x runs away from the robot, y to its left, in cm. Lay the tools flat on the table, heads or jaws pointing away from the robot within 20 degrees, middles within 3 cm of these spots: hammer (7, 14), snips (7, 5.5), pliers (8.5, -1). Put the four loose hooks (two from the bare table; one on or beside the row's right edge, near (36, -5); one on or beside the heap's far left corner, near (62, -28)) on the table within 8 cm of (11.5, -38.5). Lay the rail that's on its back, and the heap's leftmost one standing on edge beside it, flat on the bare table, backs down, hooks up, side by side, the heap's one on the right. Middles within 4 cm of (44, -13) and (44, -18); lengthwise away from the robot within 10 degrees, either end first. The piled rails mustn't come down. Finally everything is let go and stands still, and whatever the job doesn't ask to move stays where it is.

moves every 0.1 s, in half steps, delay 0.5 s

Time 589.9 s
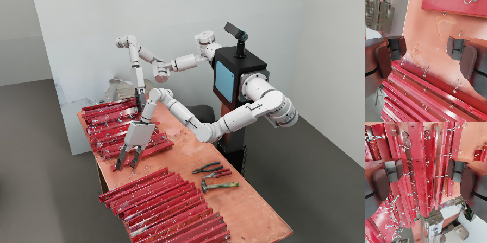C534 R435777685511591459533458415100e460736770 L422805588462589474560545566089e527737574

L500498500514468503506e489466490
L498494495514468503500
L499498497516466504500
L500500500516468504500
L502500501514468503496e492478487
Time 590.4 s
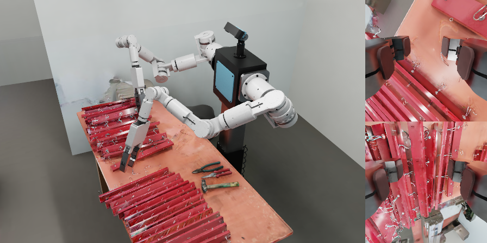C534 R435777685511591459533458415100e460736770 L422805587467591476535535587079e525732575

L501498498514468503492e492474482
L498496495514468503500
L499498496516468504500
L502500501516468504496
L502500501514468503495e496486482
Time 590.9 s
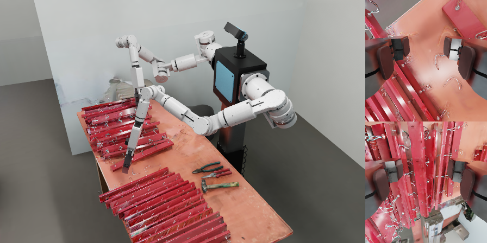C534 R435777685511591459533458415100e460736770 L422805587471594479504523597073e524727575

L502500501514468503500e495482477
L498496493514468503500
L499500496508482501500
hold
hold
